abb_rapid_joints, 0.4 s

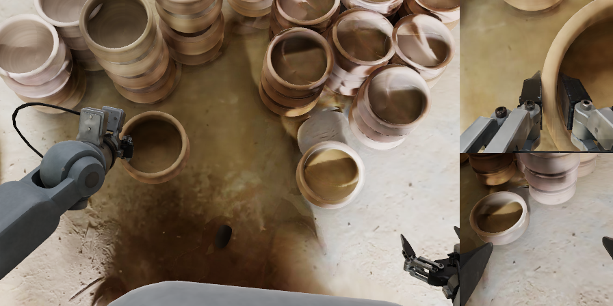R joints -121 55 43 114 31 -4 -10, 285 -328 222, 77 21 -60, 24 -97 -3, 101. L joints 59 -40 8 -99 -71 35 -32, 441 277 133, 50 -4 -87, -10 -99 -1, 15. Camera 100 20 1197, 29 3 -96, 10 -100 0
T_ROB_R: MoveAbsJ [-120.7,54.6,42.9,114.0,31.1,-4.5,-9.8], vmax, fine, tool0;
T_ROB_R: g_MoveTo 101.4;
T_ROB_L: MoveAbsJ [58.8,-39.7,8.4,-98.9,-70.6,34.6,-32.4], vmax, fine, tool0;
T_ROB_L: g_MoveTo 14.6;

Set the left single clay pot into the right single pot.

T_ROB_L: MoveAbsJ [53.7,-42.4,14.3,-100.5,-71.2,36.6,-36.5], vmax, fine, tool0;
T_ROB_L: g_MoveTo 0.0;
